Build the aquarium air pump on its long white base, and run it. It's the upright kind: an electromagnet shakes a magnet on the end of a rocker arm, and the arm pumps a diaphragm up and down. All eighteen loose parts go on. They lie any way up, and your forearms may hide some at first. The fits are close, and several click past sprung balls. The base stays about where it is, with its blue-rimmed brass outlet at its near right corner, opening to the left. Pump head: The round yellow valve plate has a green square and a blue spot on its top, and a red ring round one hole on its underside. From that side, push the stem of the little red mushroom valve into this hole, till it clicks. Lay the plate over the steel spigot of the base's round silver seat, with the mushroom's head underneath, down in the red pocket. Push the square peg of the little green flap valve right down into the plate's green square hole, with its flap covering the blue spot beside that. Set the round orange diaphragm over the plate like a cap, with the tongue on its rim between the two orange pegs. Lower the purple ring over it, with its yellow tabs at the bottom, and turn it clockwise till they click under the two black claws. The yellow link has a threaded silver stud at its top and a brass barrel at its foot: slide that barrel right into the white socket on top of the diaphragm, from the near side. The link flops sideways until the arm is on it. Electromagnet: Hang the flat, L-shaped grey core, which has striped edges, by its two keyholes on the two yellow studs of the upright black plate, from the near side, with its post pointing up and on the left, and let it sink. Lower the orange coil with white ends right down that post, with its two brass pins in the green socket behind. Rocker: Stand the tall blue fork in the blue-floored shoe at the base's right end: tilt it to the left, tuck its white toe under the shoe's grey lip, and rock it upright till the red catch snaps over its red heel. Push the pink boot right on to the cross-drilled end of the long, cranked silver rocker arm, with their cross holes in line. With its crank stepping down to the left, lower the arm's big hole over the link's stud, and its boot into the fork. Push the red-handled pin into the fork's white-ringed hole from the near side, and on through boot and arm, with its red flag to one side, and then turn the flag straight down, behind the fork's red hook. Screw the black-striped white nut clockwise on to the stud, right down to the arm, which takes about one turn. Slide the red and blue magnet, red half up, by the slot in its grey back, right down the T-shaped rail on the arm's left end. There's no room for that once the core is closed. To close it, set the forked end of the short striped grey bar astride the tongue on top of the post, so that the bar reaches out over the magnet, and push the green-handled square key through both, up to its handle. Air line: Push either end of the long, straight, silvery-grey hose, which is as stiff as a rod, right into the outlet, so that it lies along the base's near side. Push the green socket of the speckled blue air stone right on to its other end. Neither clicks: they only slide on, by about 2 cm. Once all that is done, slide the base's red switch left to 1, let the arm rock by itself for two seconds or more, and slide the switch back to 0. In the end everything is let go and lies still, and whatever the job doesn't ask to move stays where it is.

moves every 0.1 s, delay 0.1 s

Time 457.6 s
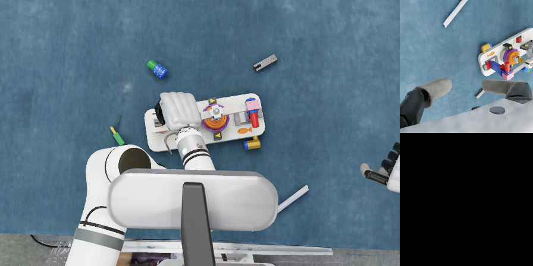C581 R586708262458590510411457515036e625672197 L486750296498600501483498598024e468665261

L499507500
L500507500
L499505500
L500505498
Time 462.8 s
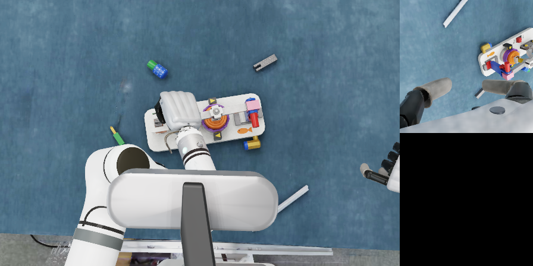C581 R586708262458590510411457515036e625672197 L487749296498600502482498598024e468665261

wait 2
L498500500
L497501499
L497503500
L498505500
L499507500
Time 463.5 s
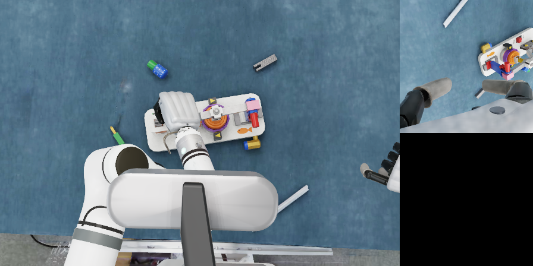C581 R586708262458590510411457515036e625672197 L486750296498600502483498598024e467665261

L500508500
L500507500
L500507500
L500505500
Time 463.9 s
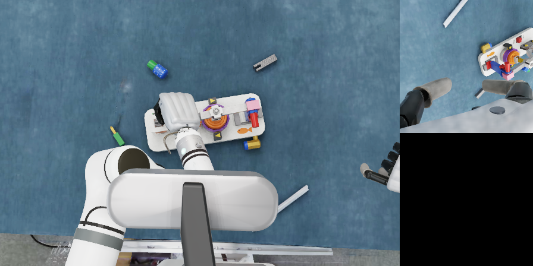C581 R586708262458590510411457515036e625672197 L486752296498600502483497598024e468667261

L500505498
L500505497
L500505497
L500505497
L500505497
L500505497
L500505497
L500505497
L500505497
L500505497
L500505497
L500505497
L500501497
L500497497
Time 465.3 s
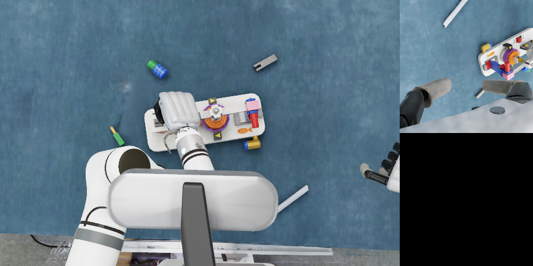C581 R586708262458590510411457515036e625672197 L486752297498600503483497598024e468667260

L500494498
L500491500
L500494500
hold
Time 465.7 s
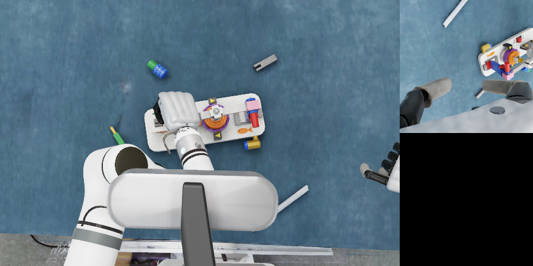C581 R586708262458590510411457515036e625672197 L486749296498600502482498598024e467666261

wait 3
L501501499
L502501499
L502503499
L501505500
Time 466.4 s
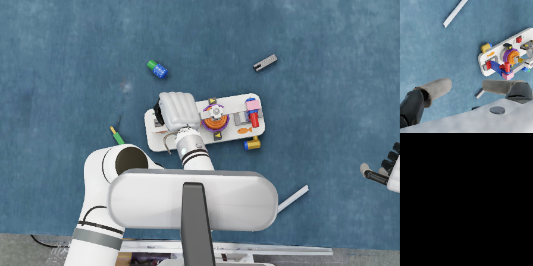C581 R586708262458590510411457515036e625672197 L486749296498600502483498598024e467666261

L500507500
L500508500
L500508499
L500507500
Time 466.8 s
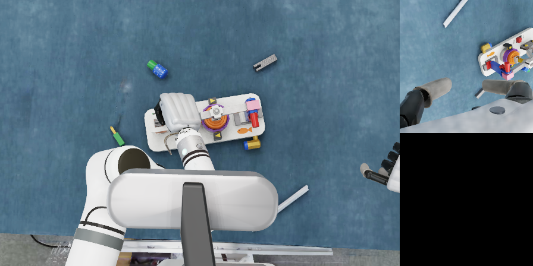C581 R586708262458590510411457515036e625672197 L486752296498600502483498598024e468667260

L499505500
L500505498
L500505497
L500505497
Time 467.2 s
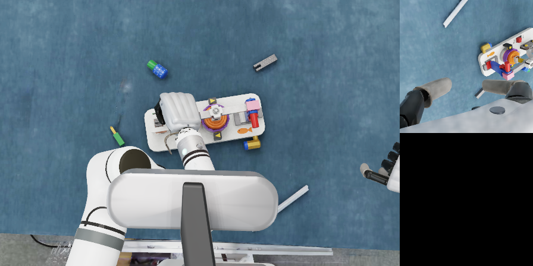C581 R586708262458590510411457515036e625672197 L486752296498600503482497598024e468667260

L500505497
L500505497
L500505497
L500505497
L500505497
L500505497
L500505497
L500505497
L500505497
L500501497
L500497497
L500494498
L500491500
L500494500
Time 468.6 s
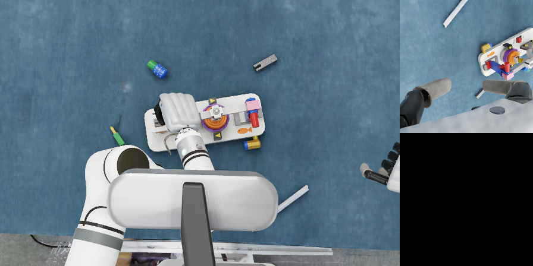C581 R586708262458590510411457515036e625672197 L486750295498600502482498598024e468666261

hold
hold
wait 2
L500501502
L499501504
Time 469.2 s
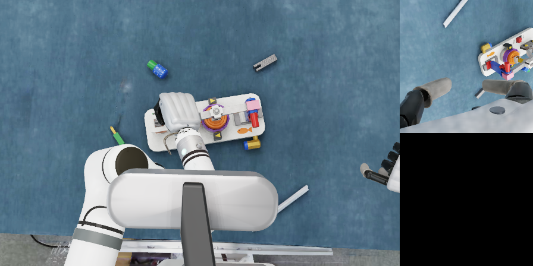C581 R586708262458590510411457515036e625672197 L486749295498600502482498598024e467666261

L500503504
L499505502
L499507500
L499508500
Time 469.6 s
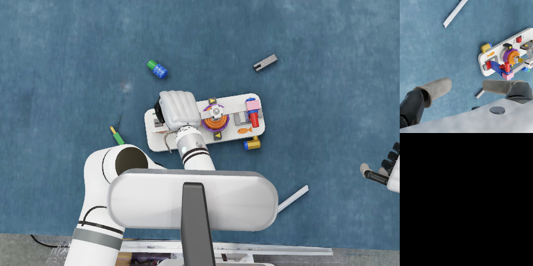C581 R586708262458590510411457515036e625672197 L486750296498600502482498598024e467666261

L500508500
L500508500
L500505500
L500505498
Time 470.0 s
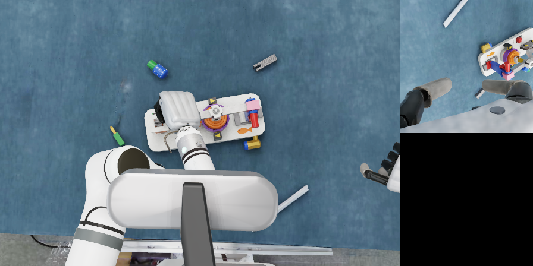C581 R586708262458590510411457515036e625672197 L486752297498600503482497598024e468668260

L500505497
L500505497
L500505497
L500505497
L500505497
L500505497
L500505497
L500505497
L500505497
L500505497
L500505497
L500501497
L501497497
L500494498
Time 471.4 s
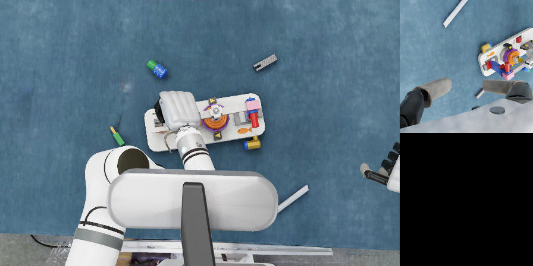C581 R586708262458590510411457515036e625672197 L486752297498600502482497598024e467667260

L500491500
L500494500
hold
hold
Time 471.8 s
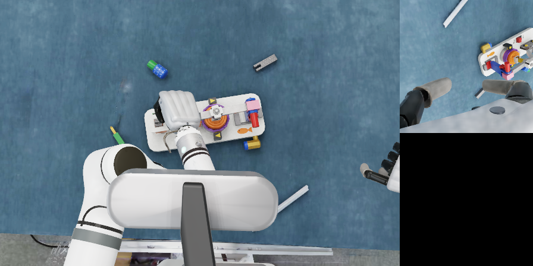C581 R586708262458590510411457515036e625672197 L486749296498600502482498598024e467666261

hold
L501501498
L502501497
L502504497
L502505499
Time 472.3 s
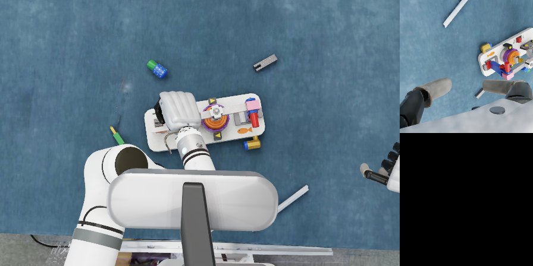C581 R586708262458590510411457515036e625672197 L487750295498600501483498598024e467666261

L501506500
L500507500
L500508500
L499508500
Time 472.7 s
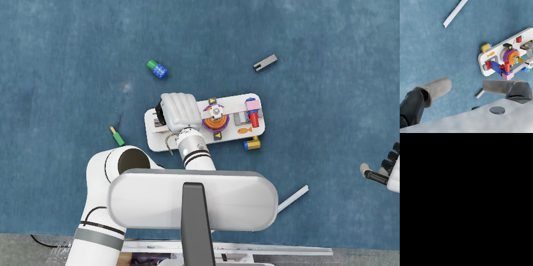C581 R586708262458590510411457515036e625672197 L487751296498600502483498598024e468667260

L500505500
L500505498
L500505498
L500505498
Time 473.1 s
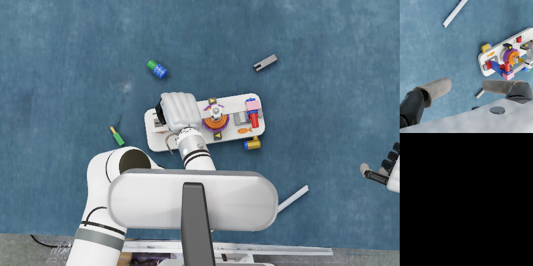C581 R586708262458590510411457515036e625672197 L487752296498600503482497598024e468668260

L500505497
L500505497
L500505497
L500505497
L500505497
L500505497
L500505497
L500505497
L500505497
L500501497
L500497497
L500494498
L500491500
L500494500
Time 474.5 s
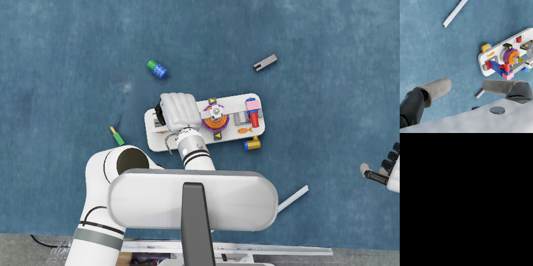C581 R586708262458590510411457515036e625672197 L487750295498600501482498598024e467667261

L500498500
hold
hold
L498500502
L496501504
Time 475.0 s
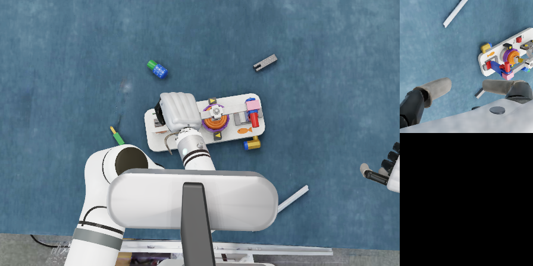C581 R586708262458590510411457515036e625672197 L487749296498600502482498598024e467666261

L497503503
L499505501
L499507500
L499508499
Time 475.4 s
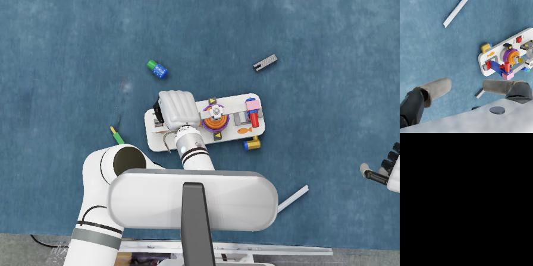C581 R586708262458590510411457515037e625672197 L486750296498600502482498598024e467667261

L500508500
L500508500
L500505500
L500505498
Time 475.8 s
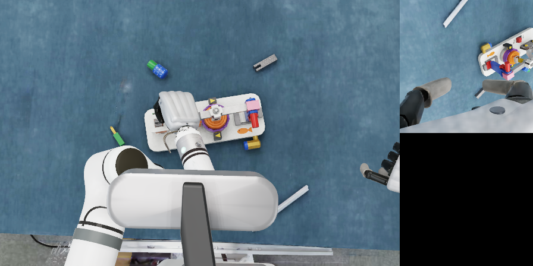C581 R586708262458590510411457515037e625672197 L486752297498600503482497598024e467668260

L500504498
L500504498
L500504497
L500504497
L500504498
L500504498
L500504497
L500504497
L500504498
L500504498
L500504497
L500501497
L500497497
L500494498
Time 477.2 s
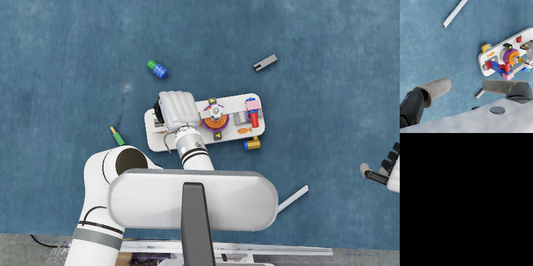C581 R586708262458590510411457515037e625672197 L486752297498600502483498598024e467668261

L500491500
L500494501
L500498500
hold
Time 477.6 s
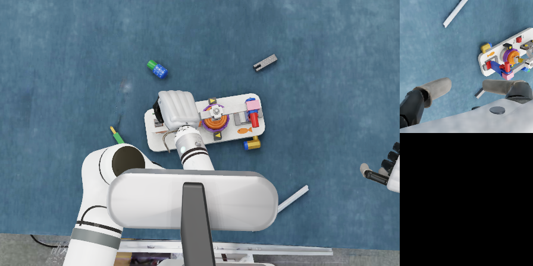C581 R586708262458590510411457515037e625672197 L486749296498600502482498598024e466666261

hold
L502501500
L504501501
L503503501
L501505500
L500507500
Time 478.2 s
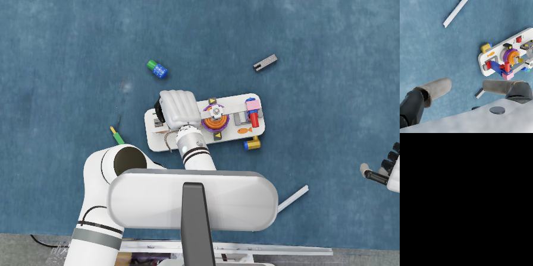C581 R586708262458590510411457515037e625672197 L487750297498600502482498598024e467667261

L500508500
L500508500
L500508500
L500505500
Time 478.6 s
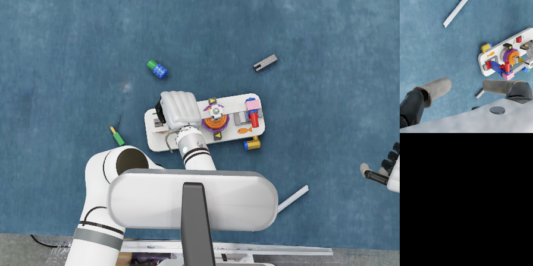C581 R586708262458590510411457515037e625672197 L487752297498600502483497598024e467668260

L500505498
L500504497
L500504497
L500505497
L500505497
L500504497
L500504497
L500504497
L500504497
L500505497
L500505497
L500504497
L500501497
L500497497
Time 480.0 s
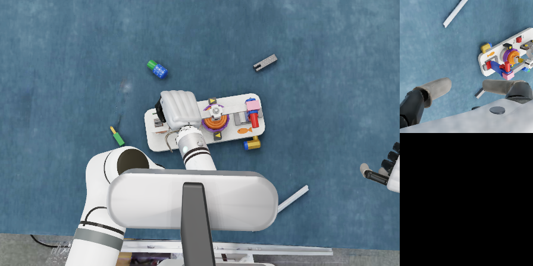C581 R586708262458590510411457515037e625672197 L487752297498600503482497598024e467668260

L500494498
L500491500
L500494500
L500498500
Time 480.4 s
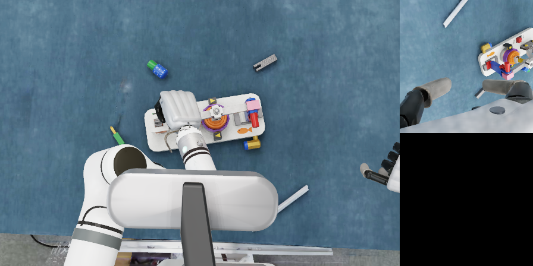C581 R586708262458590510411457515037e625672197 L487749297498600502482498598024e467667261

hold
hold
L499500498
L497501496
L497503497
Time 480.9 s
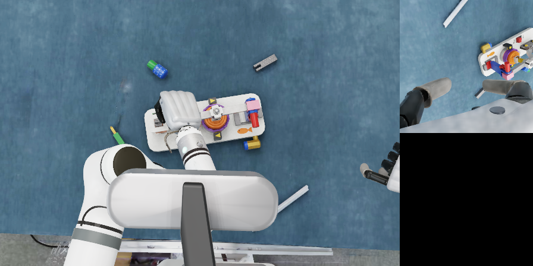C581 R586708262458590510411457515037e625672197 L486749296498600501483498598024e467667261

L498505499
L500506499
L500507500
L500508500
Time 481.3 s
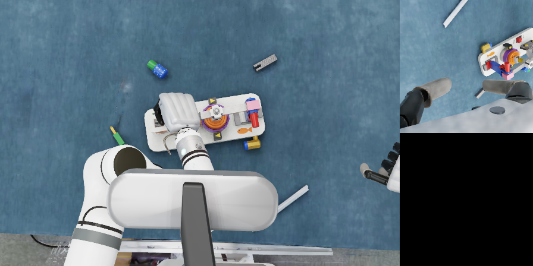C581 R586708262458590510411457515037e625672197 L486751295498600502483498598024e466668261

L499508500
L500505500
L500504498
L500504497
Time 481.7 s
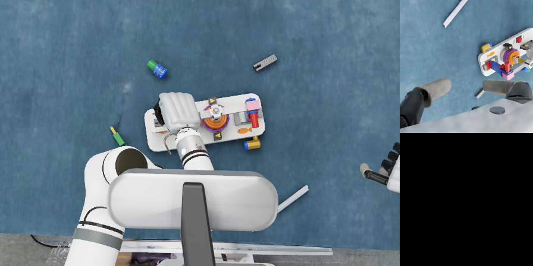C581 R586708262458590510411457515037e625672197 L486752296498600503482497598024e467669260

L500504497
L500504498
L500504498
L500504497
L500504497
L500504497
L500504498
L500504498
L500504497
L500504497
L500501497
L500497497
L500494498
L500491500
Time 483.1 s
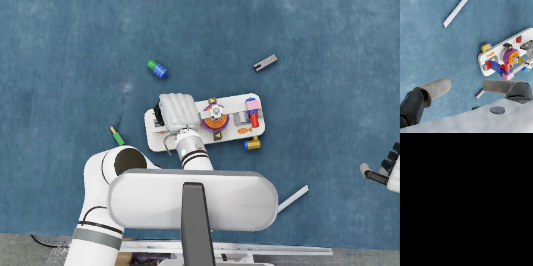C581 R586708262458590510411457515037e625672197 L486751295498600502482498598024e466668261

L500494501
L500498500
hold
hold
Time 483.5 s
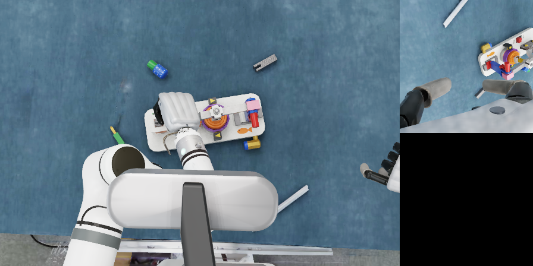C581 R586708262458590510411457515037e625672197 L486749295498600502482498598024e466667261

L501498498502498500490
L503496496503496500490
L503498497502497500490
hold
hold
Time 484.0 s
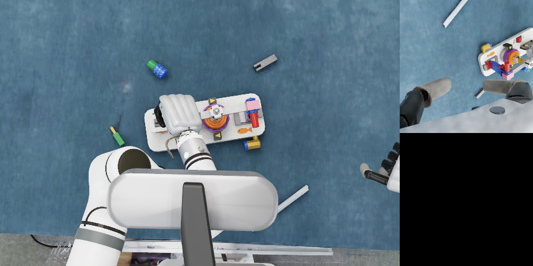C581 R586708262458590510411457515037e625672197 L487748294498600504479496598024e468668260

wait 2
L500503500
L499506500500499499490
L499507500
L499506500
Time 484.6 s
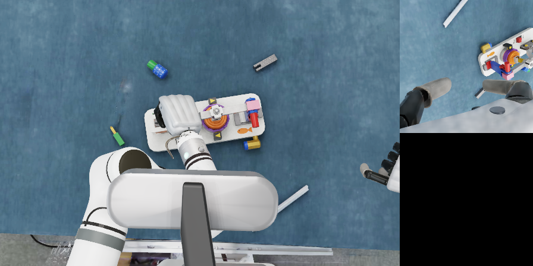C581 R586708262458590510411457515037e625672197 L486749294499600504478495597024e468669260

L500506500
L500507500
L500508500
L500507500e504499499
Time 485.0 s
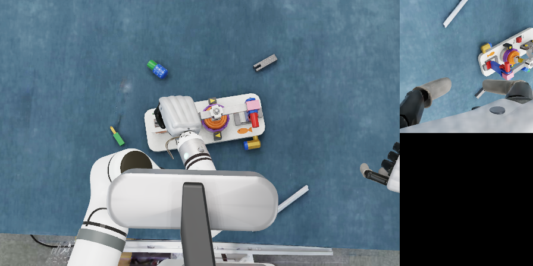C581 R586708262458590510411457515037e625672197 L486752294499600504478495597024e469670259

L500505500e503497500
L499502500
hold
hold
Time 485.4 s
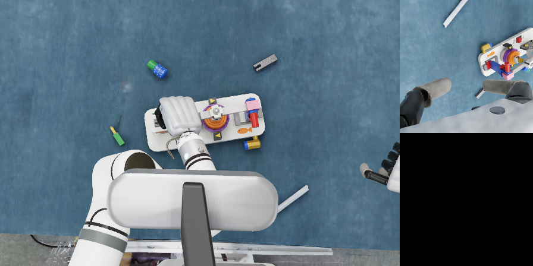C581 R586708262458590510411457515037e625672197 L487753295499600505478495597024e470670259

L499504500
L499507500
L499505500
L499505500
L499507500
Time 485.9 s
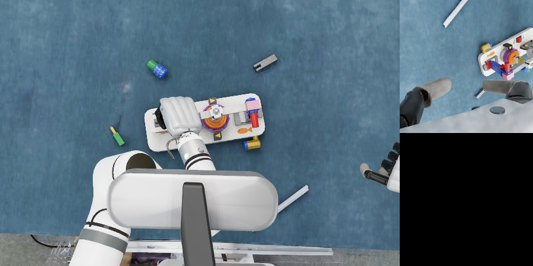C581 R586708262458590510411457515037e625672197 L487755295499600504478496597024e470671259

L499507499
L499505498
L499503498
L499502499
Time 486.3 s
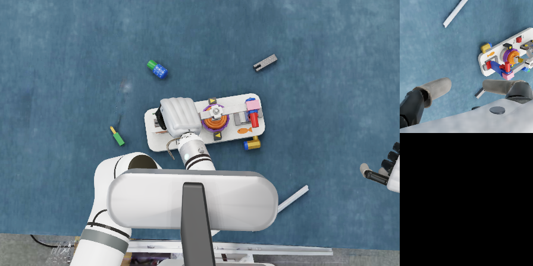C581 R586708262458590510411457515037e625672197 L487756295499600505478495597024e470672258

L499500500
hold
hold
Le503494501
Le503494501
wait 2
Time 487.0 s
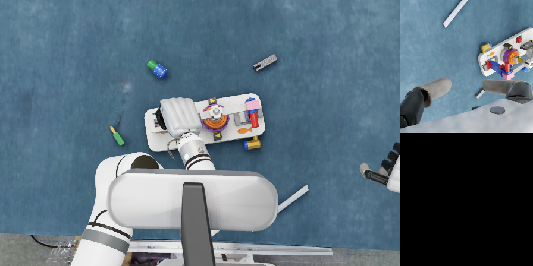C581 R586708262458590510411457515037e625672197 L487756295499600504478496598024e471672258

hold
L499500500500500500523
L499500500500500500523
L499500500500500500518
L502499501500501499505
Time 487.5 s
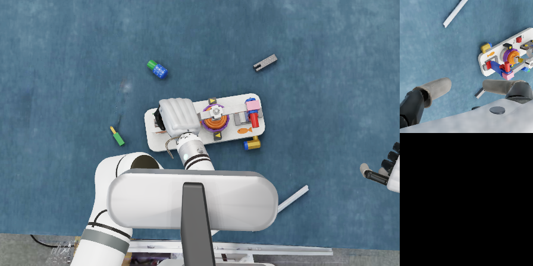C581 R586708262458590510411457515037e625672197 L486757294498600504478496597036e471671258

L502499501
hold
hold
hold
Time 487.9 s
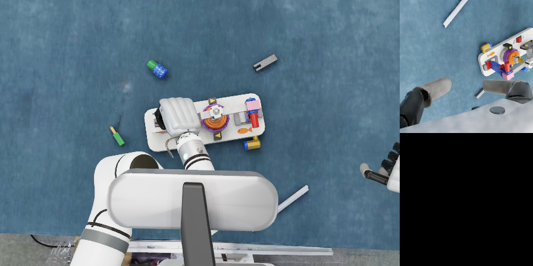C581 R586708262458590510411457515037e625672197 L486756295499600504479496598036e471671259

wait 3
R495508512500504499494 L500491500
R490516523499508496494 L500482499
R487521528499509495500 L500476500
R491514519500506497500 L501484499
R491515519499506497500 L493485501502501499500
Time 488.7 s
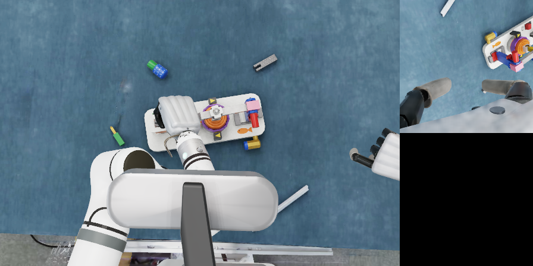C581 R582714271464592514411462524036e624675196 L486749294499600504479496598036e468666261

R489518524499508496500 L485483501503502498500
R486521528499509495500 L478480503504503498500
R490514519500506497500 L485486501502502498500
R491514519500505497500 L480490502503503497500
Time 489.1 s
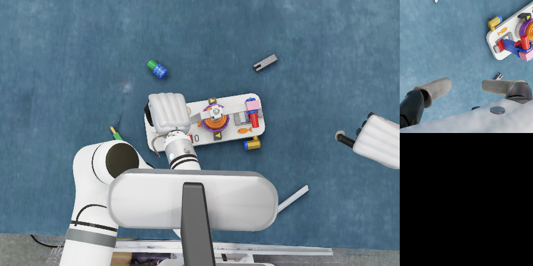C581 R579720280470594516412467533036e623677196 L481744295503600507482493598036e463662262

R489517525500507496500 L475490503505505495500
R486520529499508495500 L466489503505505496500
R489514519499506496500 L477492502504504498500
R490513520500506496500 L477493502504504497500
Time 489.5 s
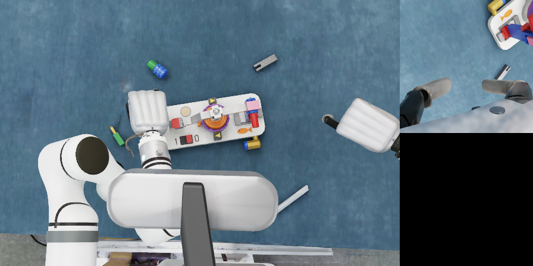C581 R575726289477596517414472542036e622680198 L472740296510599513487488598036e451658264

R489517524500507496500 L474491503505505495500
R486520529500508495500 L466489503505504496500e467486495
R489513520500506497500 L477493501503503498500
R490513520500506497500 L477493502503504498500
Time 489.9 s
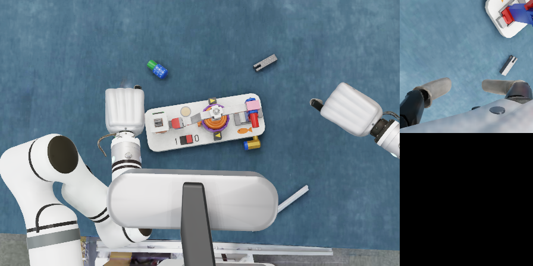C581 R572733299485597518417477551036e620683202 L462736298518597519492483598036e440654262

R489517524500508496500 L474491503504505495500
R485519528500508495500 L466490503505505496500
R489513519500505496500 L476494501504504498500
R490513520500505496500 L477494502504504497500
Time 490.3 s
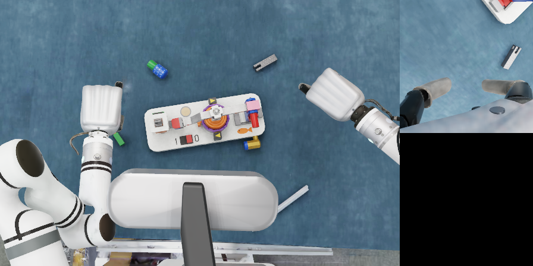C581 R567739309493598519422483560036e618685210 L451732299526594523497477597036e428649258

R489518525499508495500 L474491504505505495500
R487520529500508495500 L465489504505504496500
R492514520501505496500e491501521 L475493502503503498500
R492514520500506496500 L475493503504503498500
